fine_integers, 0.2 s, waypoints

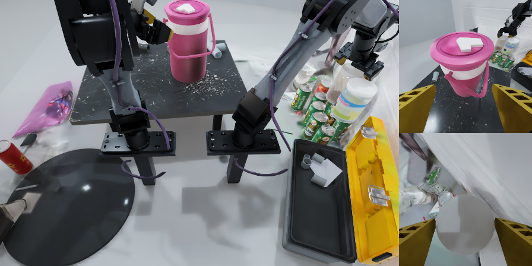R 289 -605 269, 27 -42 -87, -86 -52 -1, 93. L 287 85 428, 53 -75 -40, -82 -57 -2, 93. Camera -409 2 749, 64 -4 -76, -4 -100 2
28856,-60509,26904,24517,-13900,6664,9270,28691,8522,42761,20110,-10710,13315,9300

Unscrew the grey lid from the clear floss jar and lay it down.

28559,-60139,26690,24702,-14129,6371,8372,28736,8717,42778,20184,-10601,13225,9300
